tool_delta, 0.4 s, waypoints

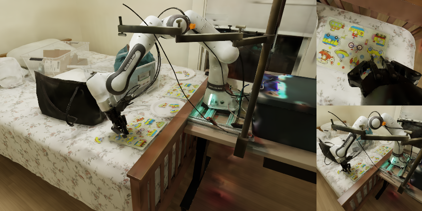R -172 671 879, 42 90 -13, -20 -5 -98, 29. Camera 718, 0 49 87, 100 0 0

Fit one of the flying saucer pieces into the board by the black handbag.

R381525426502445485499
